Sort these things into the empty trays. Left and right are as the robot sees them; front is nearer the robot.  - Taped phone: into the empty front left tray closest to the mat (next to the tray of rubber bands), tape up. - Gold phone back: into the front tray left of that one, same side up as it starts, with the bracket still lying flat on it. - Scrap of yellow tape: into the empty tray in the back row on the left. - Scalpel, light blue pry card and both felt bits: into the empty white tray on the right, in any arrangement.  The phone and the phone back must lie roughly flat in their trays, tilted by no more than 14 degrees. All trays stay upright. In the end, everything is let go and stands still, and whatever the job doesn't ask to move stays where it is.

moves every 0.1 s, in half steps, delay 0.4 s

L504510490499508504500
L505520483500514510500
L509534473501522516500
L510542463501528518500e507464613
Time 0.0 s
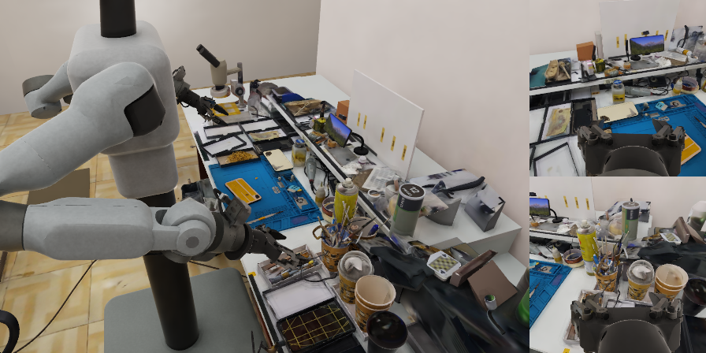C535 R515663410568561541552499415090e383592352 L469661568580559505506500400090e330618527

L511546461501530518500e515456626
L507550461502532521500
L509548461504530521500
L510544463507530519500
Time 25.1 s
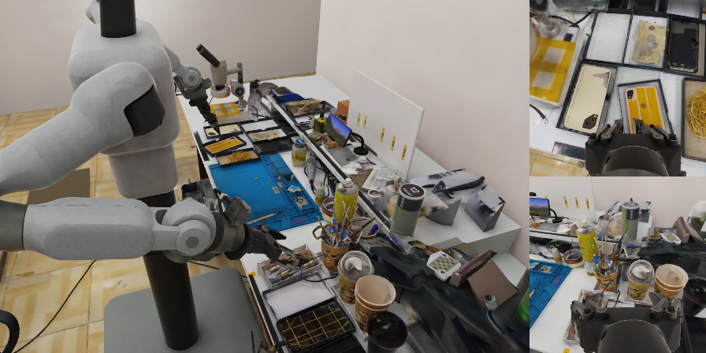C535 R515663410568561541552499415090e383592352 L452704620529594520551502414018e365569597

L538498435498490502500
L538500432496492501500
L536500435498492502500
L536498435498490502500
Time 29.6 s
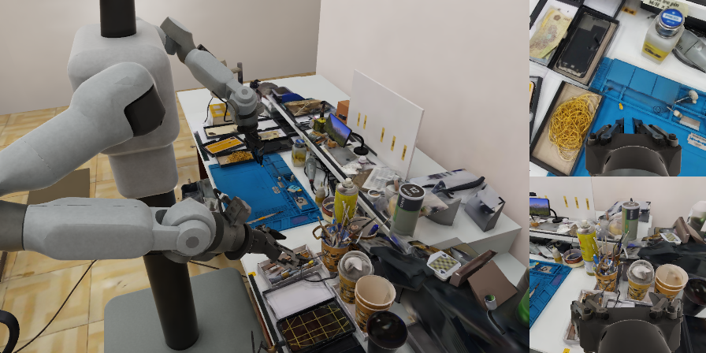C535 R515663410568561541552499415090e383592352 L496708567517597516565501424017e414593602

L501500516502504500500
L502500514500506500500
L500500512
L498500510
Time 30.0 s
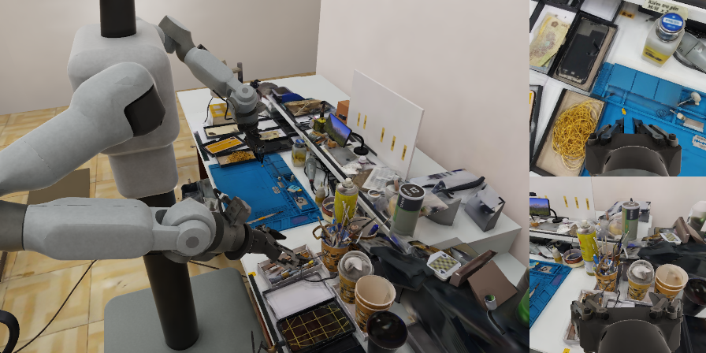C535 R515663410568561541552499415090e383592352 L496708570518597516562501422017e413591603

hold
hold
hold
L502510502
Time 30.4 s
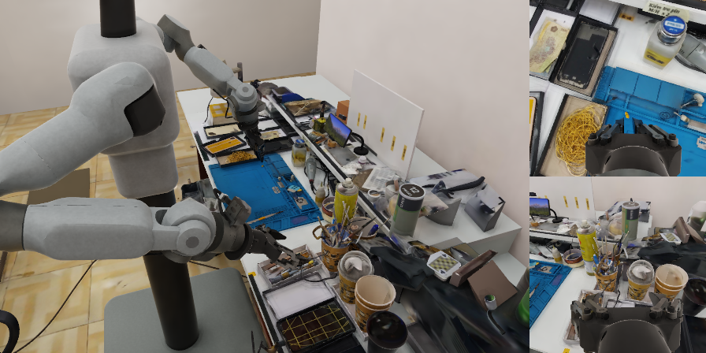C535 R515663410568561541552499415090e383592352 L497708572518597515560501420017e413591603

L503520505
L504532503
L502536502
L500530502
L498522502
L500512500500500500489
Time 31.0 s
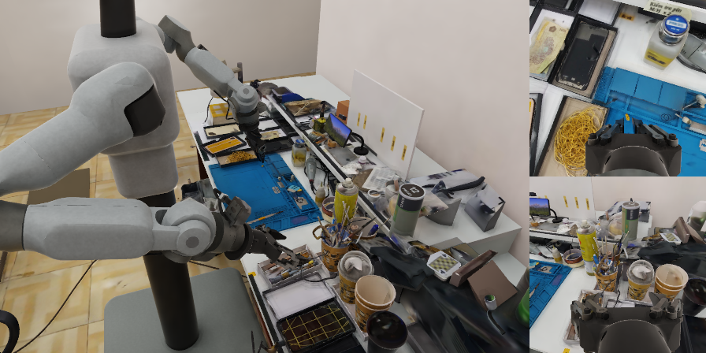C535 R515663410568561541552499415090e383592352 L498711573518597515560501420017e414592602

L498506500500500500489
L498504500502500500493
hold
hold
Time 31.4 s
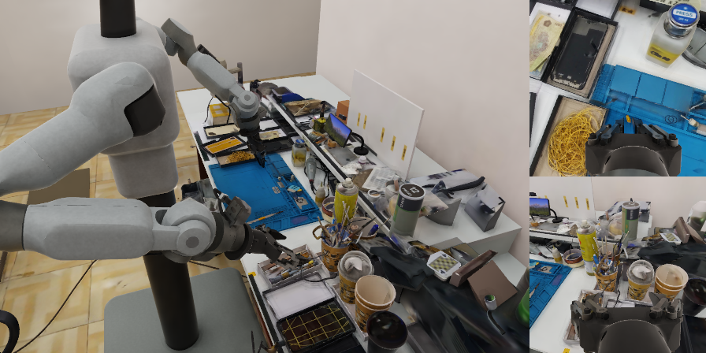C535 R515663410568561541552499415090e383592352 L498716573518597515560501420013e415594602

hold
L498488498
L498472500
L500462500
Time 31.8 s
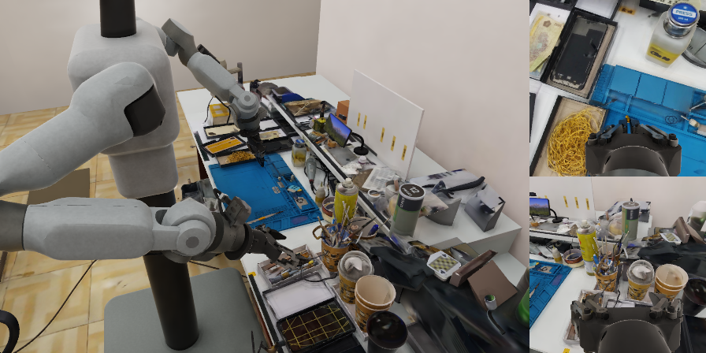C535 R515663410568561541552499415090e383592352 L498716573518597516560502420007e415594602

L504458499
L503474496
L504490499e492506501
Le494508499
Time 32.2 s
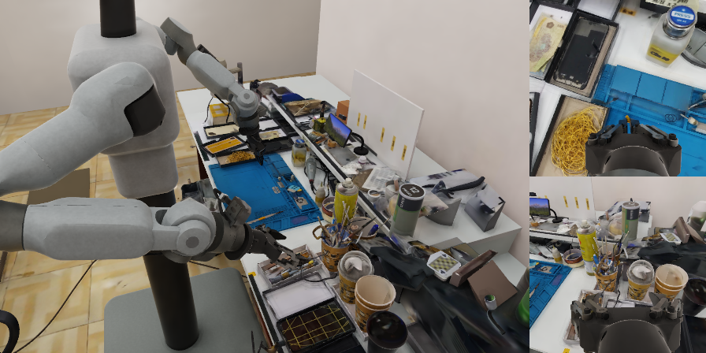C535 R515663410568561541552499415090e383592352 L497712574518597516560502420007e414593602

hold
hold
hold
L497492516
